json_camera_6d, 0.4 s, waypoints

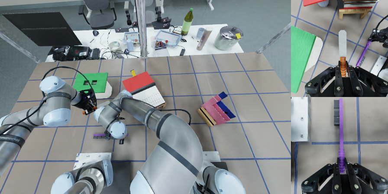R -170 283 754, -13 42 90, -2 -91 42, 20. L -357 80 677, 5 42 91, 43 81 -40, 21. Camera 810, -5 -42 -91
{"right": {"position": [-0.170, 0.283, 0.754], "rotation": [-0.992, -0.035, -0.124, -0.020, -0.908, 0.417], "gripper": 0.020}, "left": {"position": [-0.357, 0.080, 0.677], "rotation": [0.902, -0.410, 0.138, 0.430, 0.811, -0.397], "gripper": 0.021}}

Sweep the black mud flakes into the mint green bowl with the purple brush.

{"right": {"position": [-0.163, 0.261, 0.717], "rotation": [-0.989, -0.033, -0.141, -0.025, -0.920, 0.392], "gripper": 0.000}, "left": {"position": [-0.357, 0.080, 0.677], "rotation": [0.902, -0.410, 0.138, 0.430, 0.811, -0.397], "gripper": 0.000}}
